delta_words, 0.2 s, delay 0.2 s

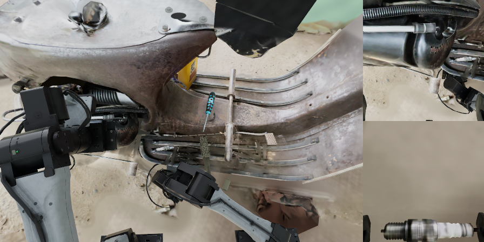R -57 1054 288, -6 71 70, 99 -1 10, 97. L -234 497 229, -3 86 50, 100 0 7, 98. Camera 1068, -1 88 48, 100 1 0

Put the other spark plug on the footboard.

R right 1 up 1 ccw 1 close 5 L right 0 tipaway 0
